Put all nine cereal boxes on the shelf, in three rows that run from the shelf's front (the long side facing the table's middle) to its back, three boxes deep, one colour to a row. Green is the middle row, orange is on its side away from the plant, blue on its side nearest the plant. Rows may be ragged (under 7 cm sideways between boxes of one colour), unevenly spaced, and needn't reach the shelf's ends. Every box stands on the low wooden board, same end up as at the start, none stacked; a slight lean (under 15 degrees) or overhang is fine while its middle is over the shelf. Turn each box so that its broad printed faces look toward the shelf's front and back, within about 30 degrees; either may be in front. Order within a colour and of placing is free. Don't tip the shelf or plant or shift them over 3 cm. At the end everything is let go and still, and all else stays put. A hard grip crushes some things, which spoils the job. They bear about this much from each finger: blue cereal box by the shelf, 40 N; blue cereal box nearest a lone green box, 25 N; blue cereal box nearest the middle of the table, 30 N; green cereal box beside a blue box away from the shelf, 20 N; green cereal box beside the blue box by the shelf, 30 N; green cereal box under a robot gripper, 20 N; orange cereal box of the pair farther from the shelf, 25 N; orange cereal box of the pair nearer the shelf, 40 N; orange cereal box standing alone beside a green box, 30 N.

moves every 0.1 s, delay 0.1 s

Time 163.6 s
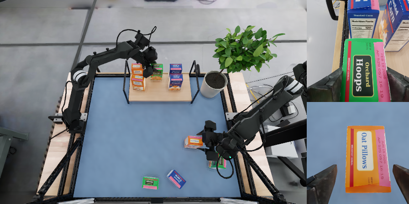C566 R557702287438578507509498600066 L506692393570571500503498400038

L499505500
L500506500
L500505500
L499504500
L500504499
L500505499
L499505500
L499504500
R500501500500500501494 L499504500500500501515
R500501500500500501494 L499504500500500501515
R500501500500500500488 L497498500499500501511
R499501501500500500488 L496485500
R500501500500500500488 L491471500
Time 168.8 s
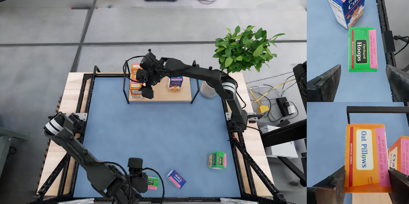C566 R480684356438578500499499600038 L490691238549587496492500400053

R500515501 L513519496500499500514
R499519501 L516526497500499500508
R499520501501500499500 L516528498
R499516501 L512522499
R500512501 L508516500
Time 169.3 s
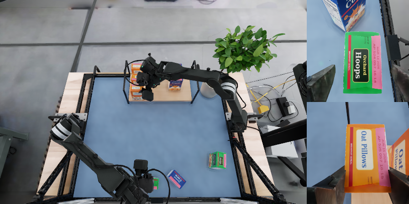C566 R480691356438578501499498600038 L496701237549587496494499400066

R500506500 L503507500
R500504500 L501503500
R501505500
R500504500
R500504500
R500505500
R500502500
R500503500
R500503500
R501503500
R500503500
R500503500
R500502500
R500503500
R500503500
R501503500
R501503500
R500502500
R500503500
R500502500
R501503500
R501503500499500499514 L500501500500500500494
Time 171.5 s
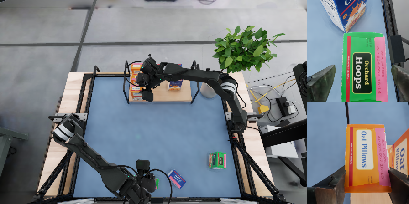C566 R479691356437578501499498600039 L497704237549587496493499400066

R501503500499500499514 L500501500500500500494
R502496499500500500510 L500501500500500500488
R504485500 L500501500500500500488
R510471501 L500501500500500500488
R514463500 L500500500500500500488
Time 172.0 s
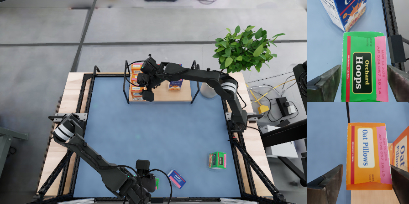C566 R481690356438579501499498600052 L497704237549587496493499400050

R520464494501498499500 L501498500500500500488
R525472487501496497500 L500496500500500500488
R531482479501493494500 L501490511500499500488
R534486475502492494500 L503485523500499500488
R539492469502490494500 L505481539500498499494
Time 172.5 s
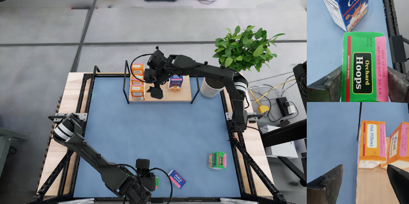C566 R493677351443582498493497600052 L498702240548587497494499400041

R541496467502489493500 L504481547501498500494
R543499464502487493500 L505483556501498500494
R545501461502486494500 L505485561501499501504
R547505458501485494500 L505488566502499501500
R548505457501484495500 L505488569
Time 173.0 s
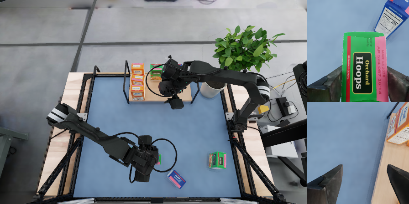C566 R514676333454588490471495595052 L500693266548588499497500400041

R549507456501482496500 L504491571501500501500
R549508455501482497500 L504491572500500502500
R548509455500481497500 L504492571
R548510455500481498500 L504493571499501501500
R548510455500480499500 L504494571
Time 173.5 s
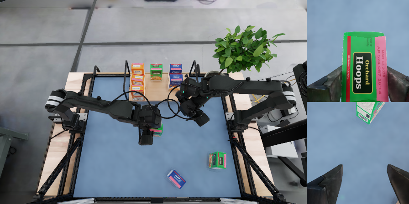C566 R539680311465591478442497581052 L502688302545589499498500400041

R548509455499479499500 L503495571499501500500
R547509457498479500500 L503496571
R545509459498479500500 L502497571499500500500
R543510461498479500500 L502497570500498499500
R542509463497479501500 L502497568
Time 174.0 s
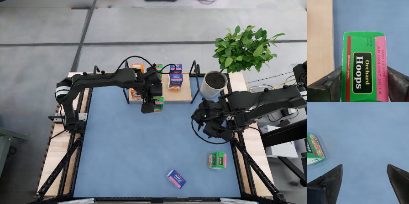C566 R562685290477591466417499555052 L504686338545589496498497400041

R539508466497480501500 L502497563501498498500
R535507469497481501500 L501498560501498498500
R530505475497483501500 L501499551501497498500
R526504478497485501500 L501499544501498498500
R518503485497490501500 L501502529501499500500
